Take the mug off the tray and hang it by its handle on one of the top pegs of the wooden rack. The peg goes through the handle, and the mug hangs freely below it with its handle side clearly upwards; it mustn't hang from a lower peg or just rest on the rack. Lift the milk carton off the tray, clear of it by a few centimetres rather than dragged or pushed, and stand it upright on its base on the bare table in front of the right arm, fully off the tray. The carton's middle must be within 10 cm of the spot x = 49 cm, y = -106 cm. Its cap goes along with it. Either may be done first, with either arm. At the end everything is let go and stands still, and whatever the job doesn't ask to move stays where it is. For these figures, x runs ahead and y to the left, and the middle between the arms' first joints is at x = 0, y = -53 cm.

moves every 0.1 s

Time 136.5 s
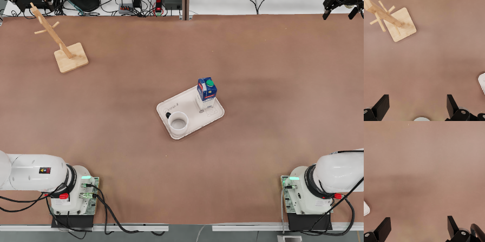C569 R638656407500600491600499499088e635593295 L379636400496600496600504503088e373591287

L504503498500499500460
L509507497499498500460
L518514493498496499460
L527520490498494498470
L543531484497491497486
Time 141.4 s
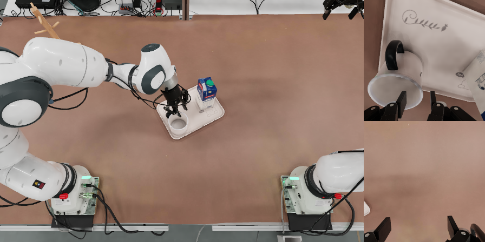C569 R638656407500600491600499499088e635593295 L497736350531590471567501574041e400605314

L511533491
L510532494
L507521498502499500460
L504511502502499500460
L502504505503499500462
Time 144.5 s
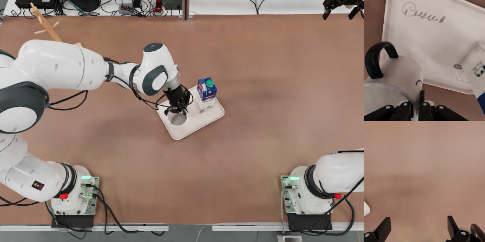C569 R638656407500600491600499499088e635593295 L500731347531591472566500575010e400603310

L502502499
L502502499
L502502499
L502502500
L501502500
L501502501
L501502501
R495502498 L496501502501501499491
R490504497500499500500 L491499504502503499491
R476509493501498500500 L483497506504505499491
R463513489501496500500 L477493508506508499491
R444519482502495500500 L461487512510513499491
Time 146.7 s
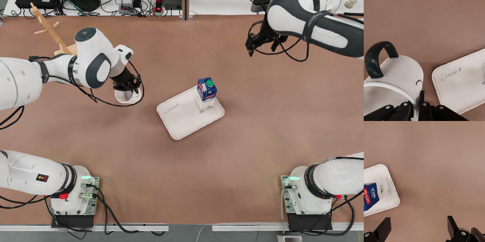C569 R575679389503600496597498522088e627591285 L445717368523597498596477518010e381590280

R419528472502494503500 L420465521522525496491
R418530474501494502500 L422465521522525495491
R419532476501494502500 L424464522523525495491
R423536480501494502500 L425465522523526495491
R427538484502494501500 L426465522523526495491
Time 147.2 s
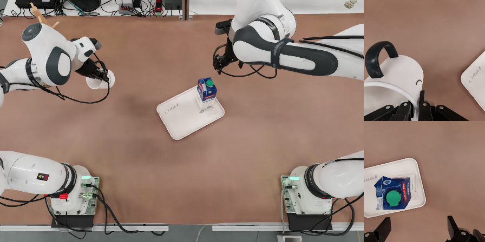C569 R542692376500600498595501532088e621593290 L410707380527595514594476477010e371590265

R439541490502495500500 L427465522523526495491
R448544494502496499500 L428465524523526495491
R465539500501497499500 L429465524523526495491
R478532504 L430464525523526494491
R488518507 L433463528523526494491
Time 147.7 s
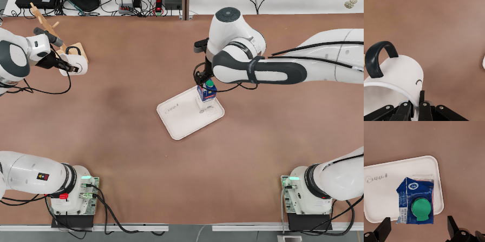C569 R527708372500600498593501537088e614597299 L379698388536590527581485443010e363592260

R493506508 L436462531522526494491
R495498507 L442464536521524494491
R496495507 L446468542519523495491
R496496504 L453476546516520496491
R498499501 L458483548514517498491
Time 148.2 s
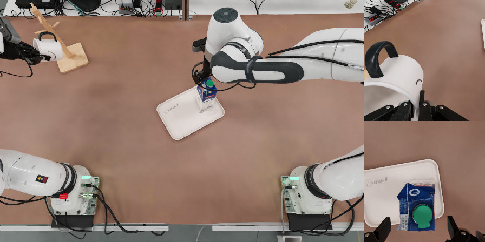C569 R526708374500600500593500537088e613598301 L355688396549580535562496421010e356592264

L469489544510513499491
R500502499 L479493538508510500491
R500502500 L490494529505507500491
L496494522505504500491
L500493516504503499491
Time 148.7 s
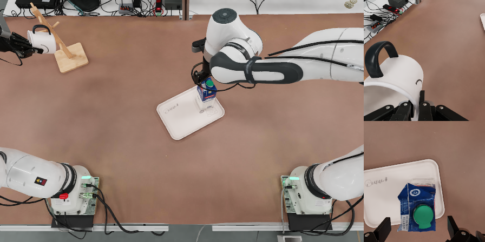C569 R526708374501600500593500537088e613598301 L348688404551580533554500416010e358591277

L502491513505502498491
L502491511505502497491
L502491511505501497491
L501493509504501498491
L500496507
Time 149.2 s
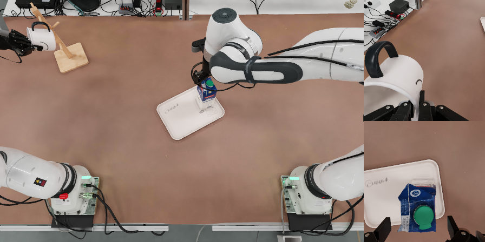C569 R526708374500600500593500537088e613598301 L348685406553577536553503415010e357591277

L501499504
L500501502
hold
hold
hold
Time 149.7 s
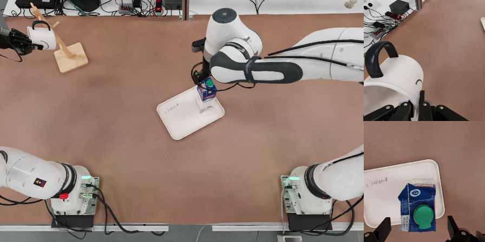C569 R526708374501600499593500537088e613599301 L348685407553577536553503415010e358591279

hold
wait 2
R500509501500502501500 L498500505
R499519501500504501500 L496502511
R499529502500504501500 L493504517
R499536502501504501500 L490508520
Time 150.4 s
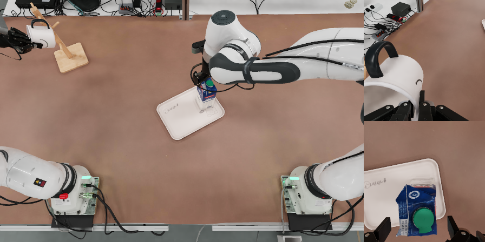C569 R526712374501600499594500534088e612599303 L347685410554576537553503415010e358591281

R500537502 L488511522
R500534501 L487512522
R501523500501501501460 L486513522
R501512500502500501460 L486512521
R502504500502500501460 L487513519
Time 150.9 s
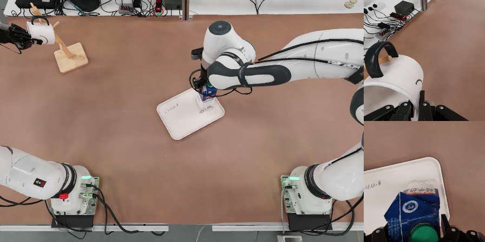C569 R525722374501600498594500533067e610602307 L344688417554576537553504415010e363593293

R502501501502500501460 L488513517
R502501499502500501460 L492514512
R502502499502500501460 L494514508
R502492499502500501460 L495511503
R502481499501500501460 L496507500
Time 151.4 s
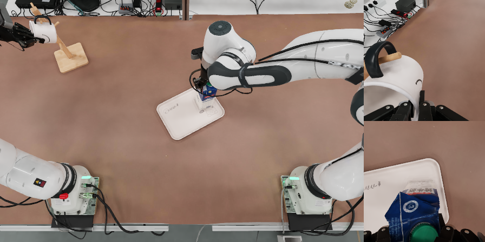C569 R525721375501600499594500533060e610602307 L343692422553577536552504415010e366594301

R502472499 L496503498
R503465498 L496501498
R504464497 L496500498
R503466496 L496501498
R502471495 L497501498
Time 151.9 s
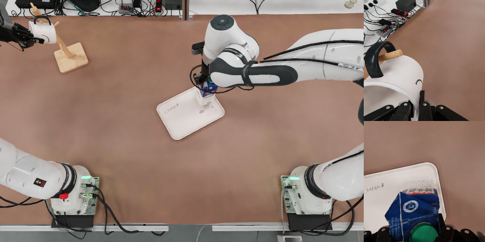C569 R525713376501600502594498533060e612600303 L342692421553577536553503415010e366595301

R501479494497501501490 L499501499
R500482494497501501490
R500483493496500501490 L502501500
R500482493496500501490
R500481493496500501490
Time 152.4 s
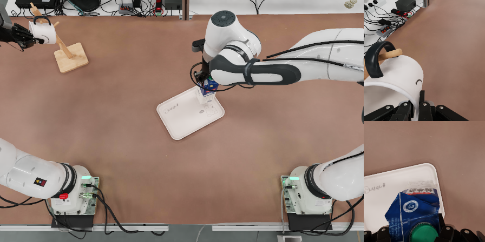C569 R526710376501600503595498533060e613599302 L342692421553577536553503415010e365595301

R500480494496500501490
R500482493496500501490
R500485493496500501490
R500487493497500501490
R500489493496499501490
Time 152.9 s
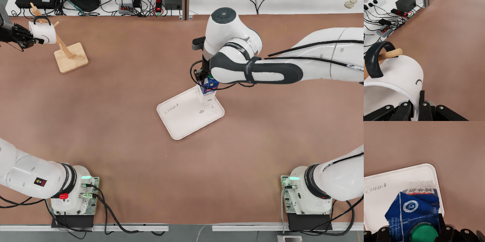C569 R526707376501600503595498532060e613598301 L342692421553577536553503415010e365595301

R500490493496499501490
R500490493496499501490
R500491495497499501490
R500493497
R501496499
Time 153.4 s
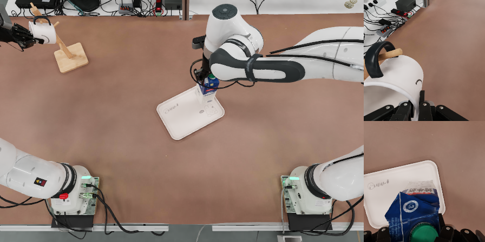C569 R525705374500600500595500532060e613598300 L342692421553577536553503415010e365595301

hold
R501502501
R501502501
R501502501
R500502501
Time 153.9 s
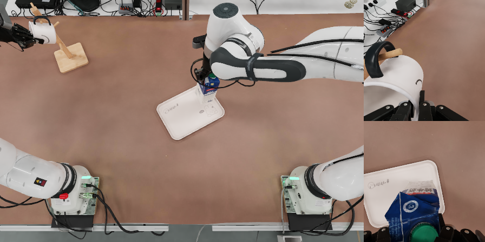C569 R526704374500600500594500533060e614598300 L342693421553577536553503415010e365595301

R500502500
R499502500
R499502499
R499502499
R499502499
R505502501 L500500500500499500527
R510502502 L500500500500499500527
R526502506 L500500500500500500527
R541502509 L501499500499500500515
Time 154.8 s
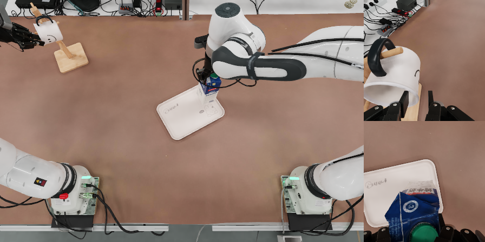C569 R529706375501600498594500533060e615597300 L341693421553577536553503415035e365595301

R563500513
R578498516
R589496517503501501490 L497493496
R593495516504501501490 L491486493
R593495515504501501490 L483473487
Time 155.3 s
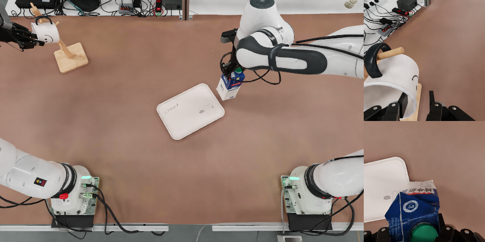C569 R557707382500600496594501533060e622594294 L341692421552577536554503416037e365594301

R591496514504501500490 L475461480
R589497514504500500490 L472452475
R587498514503500501490 L471448472
R586498515503500501490 L477456475
R586498515503501501490 L484466479
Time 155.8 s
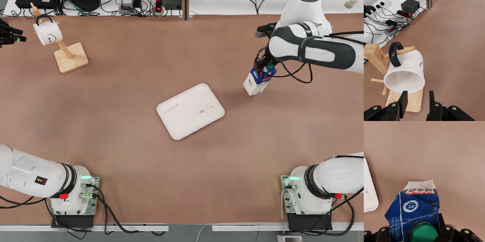C569 R591707389501600497594500533060e628592287 L330678416552577537554504416037e361593294

R586498516503501501490 L492479485
R585498516503500501490 L498489490
R581500516503500500490 L500495492
R577501516503500500490 L500497493
R566508514 L500497493
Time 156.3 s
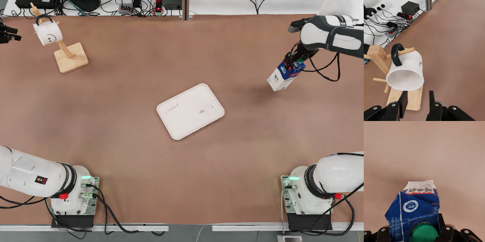C569 R623708394499600498595502532060e633591287 L329675414552577537554503416037e360592291

R557514513 L500496494
R537525511 L499496496
R521533509 L499497497
R509535507 L500498498
R503532505
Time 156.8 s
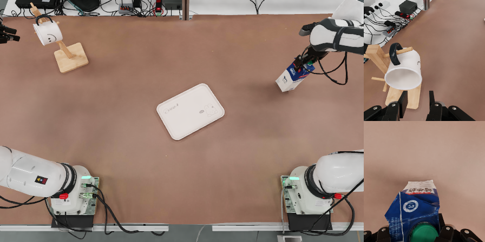C569 R635716396499600499595502532060e635592291 L329674413552577535553503415037e360592291

R502525504
R502519504
R502511504
R502506504
R501503504502499499528
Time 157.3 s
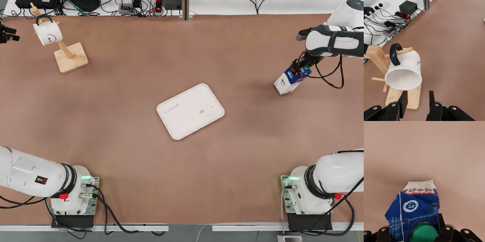C569 R635722396499600498595502532060e635593295 L329674413553577535553503415037e360592291

R501501504502499499528
R501501503501499499528
R501501501501499499522
R501502500500499499509
R502502500
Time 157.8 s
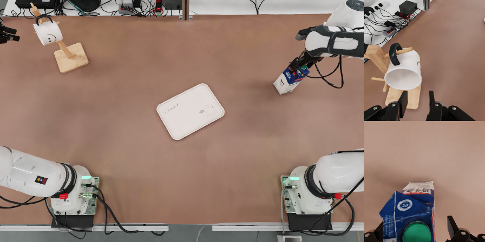C569 R635722397499600500595501532088e635593295 L329674413553577535553502415037e360592291

R502501500
R503501500
R502500500
hold
hold
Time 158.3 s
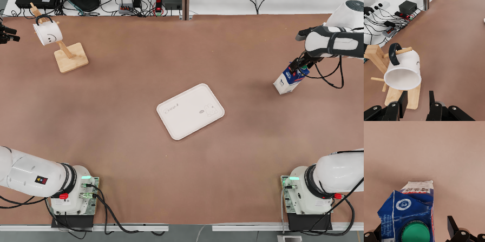C569 R635722397500600500594501533088e635593295 L329674412553577535553502415037e360592291

hold
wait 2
R500490501
R500480501
R500460501
R500442499
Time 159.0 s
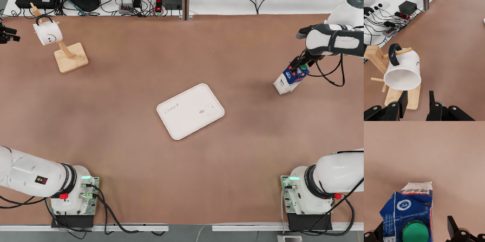C569 R635720398500600500594500534088e635593295 L329674412553577535553502415037e360592291

R500429497
R500424495
R500437493
R500452493
R500473493
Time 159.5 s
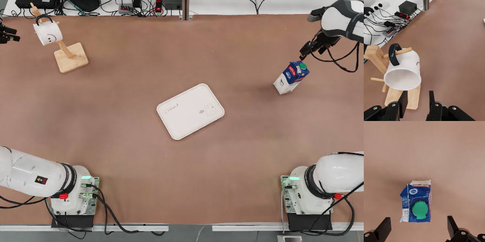C569 R635697399500600501594500534088e635591285 L329674412553577535553502415037e360592291

R500487494
R500494495
R500495495
R500495496
R500495497
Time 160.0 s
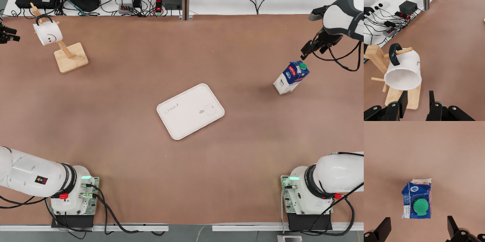C569 R635696398500600500594500534088e635591284 L329674413553577535553503415037e360592291

R500495498
R500496499
R500497499
R500498499
hold
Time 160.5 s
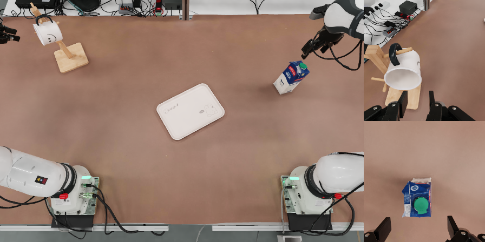C569 R635695398500600499594500533088e635591284 L329674413553577535553503415037e360592291

hold
hold
hold
hold
hold
